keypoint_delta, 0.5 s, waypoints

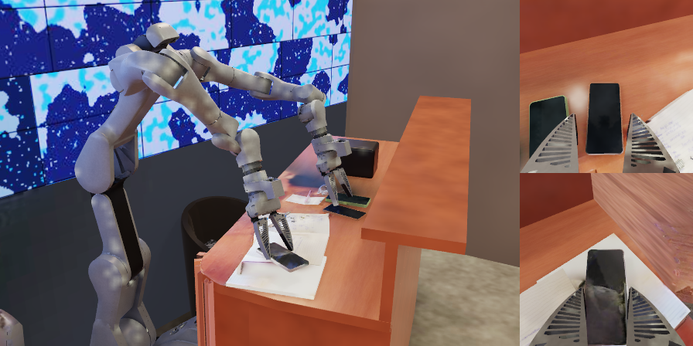R 55 769 1444, 30 87 -39, -79 0 -61, 74. L 301 780 1871, 34 91 -26, -60 0 -80, 91. Camera 837, 0 34 94, 100 0 0

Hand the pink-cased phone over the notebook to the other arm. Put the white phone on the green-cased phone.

R500500500468500475532500525 L502535496497501496502501504
